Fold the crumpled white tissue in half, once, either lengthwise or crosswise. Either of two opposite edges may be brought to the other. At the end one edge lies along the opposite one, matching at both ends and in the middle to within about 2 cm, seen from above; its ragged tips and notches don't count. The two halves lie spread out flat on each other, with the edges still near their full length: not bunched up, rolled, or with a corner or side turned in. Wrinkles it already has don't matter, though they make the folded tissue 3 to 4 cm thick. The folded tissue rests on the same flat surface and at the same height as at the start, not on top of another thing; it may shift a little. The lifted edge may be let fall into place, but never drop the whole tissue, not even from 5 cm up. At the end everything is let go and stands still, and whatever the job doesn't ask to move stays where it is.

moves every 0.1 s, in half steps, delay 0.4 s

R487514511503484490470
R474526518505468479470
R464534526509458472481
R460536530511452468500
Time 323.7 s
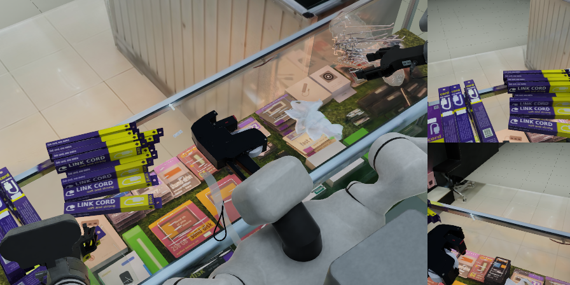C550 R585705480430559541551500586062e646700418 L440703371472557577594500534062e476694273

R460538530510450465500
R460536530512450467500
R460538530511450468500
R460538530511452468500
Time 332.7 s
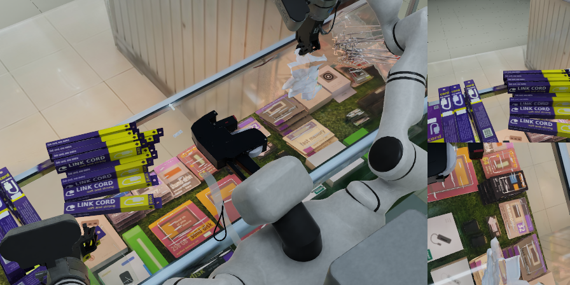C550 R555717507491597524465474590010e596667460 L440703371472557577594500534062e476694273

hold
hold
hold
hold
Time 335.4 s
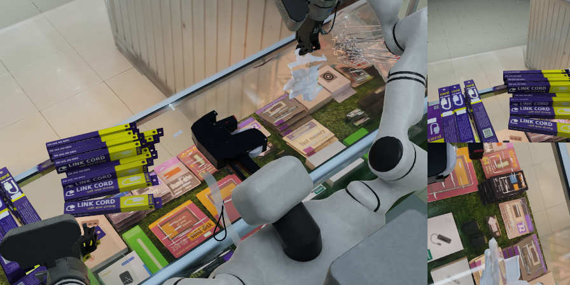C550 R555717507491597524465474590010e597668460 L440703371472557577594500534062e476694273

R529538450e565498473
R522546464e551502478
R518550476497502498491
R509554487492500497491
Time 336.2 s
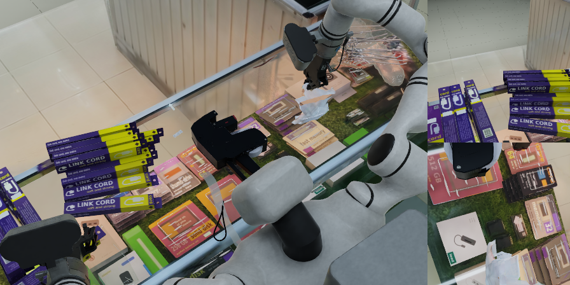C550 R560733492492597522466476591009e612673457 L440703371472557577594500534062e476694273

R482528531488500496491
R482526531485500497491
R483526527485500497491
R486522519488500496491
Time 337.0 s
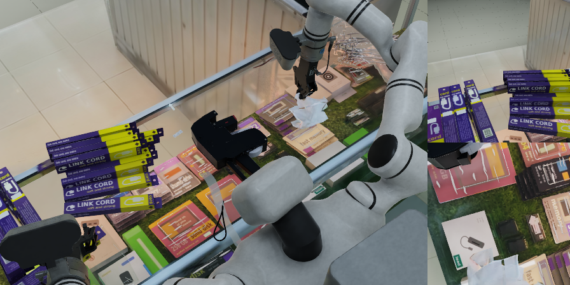C550 R558749501498600506465494594009e599681464 L440703371472557577594500534062e476694273

hold
hold
R500500500500498500514
R500500500500498500513
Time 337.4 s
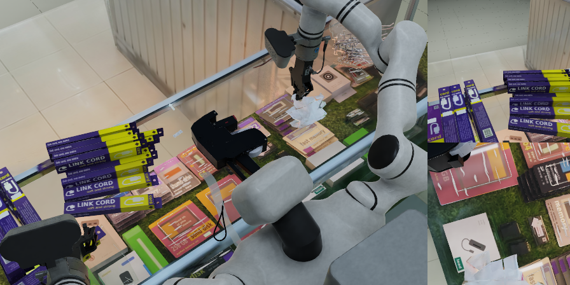C550 R556751502499600503465497594009e594683465 L440703371472557577594500534062e476694273

R500500500500500500511
hold
hold
hold
hold
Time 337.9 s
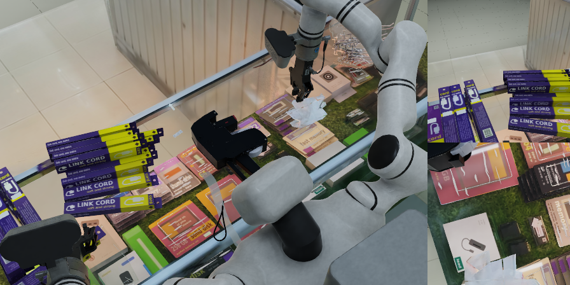C550 R556751502499600503465497593020e594682465 L440703371472557577594500534062e476694273

R500490500
R500480500
R504458501506500502500
R510440500509500504500
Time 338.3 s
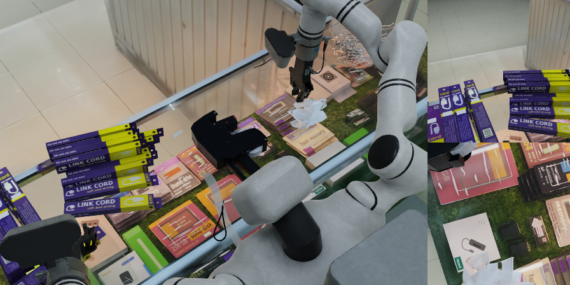C550 R556751502499600503465497593021e594682465 L440703371472557577594500534062e476694273

R528428499511500505500
R546428499512500504500
R564438497512500504500
R574448494512500504500
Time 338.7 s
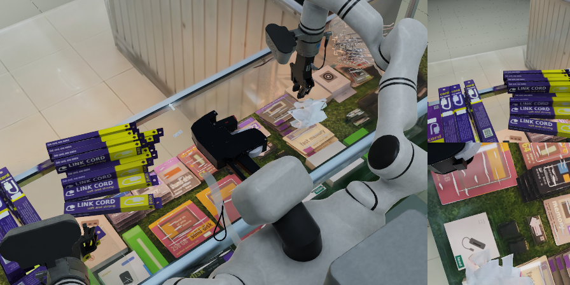C550 R557745501498600504465495593021e595680464 L440703371472557577594500534062e476694273

R565464496510502503500
R548478498509502502500
R526490499
R512496501e508486489
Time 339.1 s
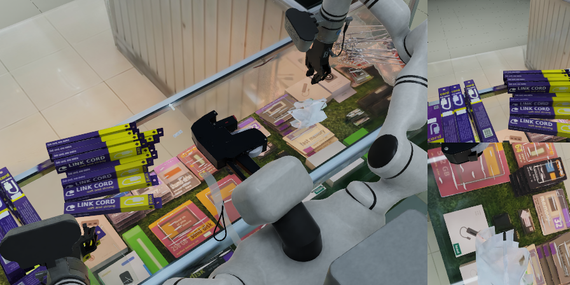C550 R565732500494599512464487592021e605673460 L440703371472557577594500534062e476694273

Re502488494
R500496503
R499496502
hold
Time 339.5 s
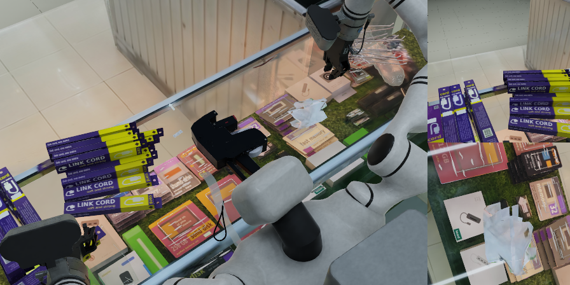C550 R573729500494598516465483592021e614670455 L440703371472557577594500534062e476694273

hold
hold
hold
hold
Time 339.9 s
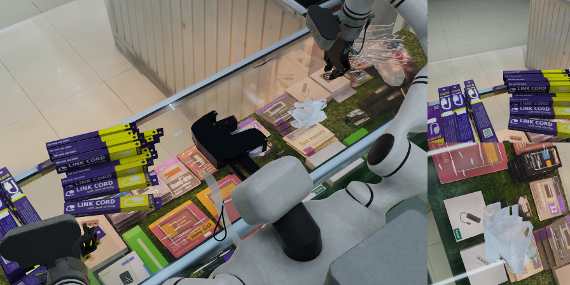C550 R574728500494598517465482592021e614669454 L440703371472557577594500534062e476694273

hold
hold
hold
hold
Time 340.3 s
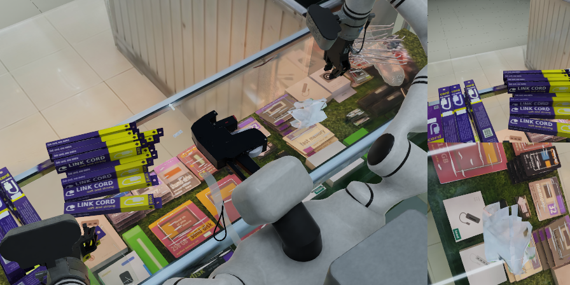C550 R573728500494598517465482592021e614669454 L440703371472557577594500534062e476694273

hold
hold
hold
hold
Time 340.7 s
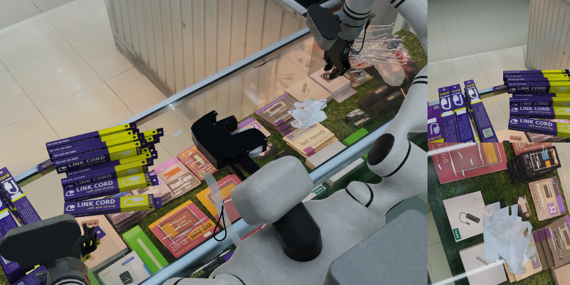C550 R574728500494598517465482592021e614669454 L440703371472557577594500534062e476694273

hold
hold
hold
hold
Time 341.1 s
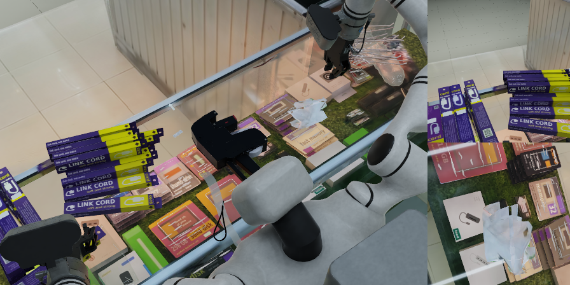C550 R574728500494598517465482592021e614669454 L440703371472557577594500534062e476694273

done
